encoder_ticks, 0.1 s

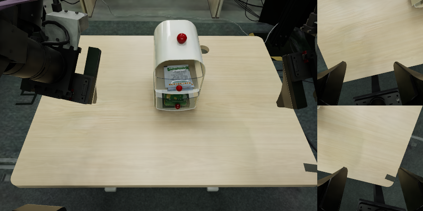R joints 26 67 64 -52 6 9, 253 -201 195, 56 15 -82, 26 -97 0, 86. L joints -4 64 64 -56 6 9, 255 278 205, 55 -15 -82, -26 -97 0, 84. Camera -42 107 567, 59 -1 -81, -1 -100 1
2345,2814,2774,1459,2120,2149,86,1999,2772,2781,1410,2117,2146,84

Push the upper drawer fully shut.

done
